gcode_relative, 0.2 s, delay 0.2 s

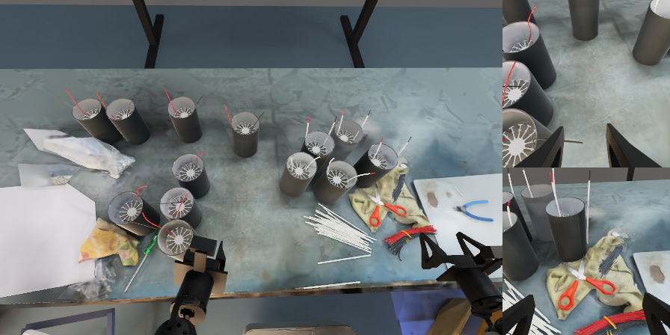R 440 -241 201, 93 1 -37, 0 -100 -3, 90. L 435 309 222, 80 -17 -57, -24 -97 -4, 35. Camera 346 239 795, 44 -4 -90, -3 -100 3

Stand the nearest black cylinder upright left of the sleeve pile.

T1 G91 G1 X0.0 Y0.0 Z0.0 A0.0 B0.0 C0.0 S89.4
T2 G91 G1 X-2.9 Y10.2 Z0.8 A0.3 B3.2 C-2.5 S36.1
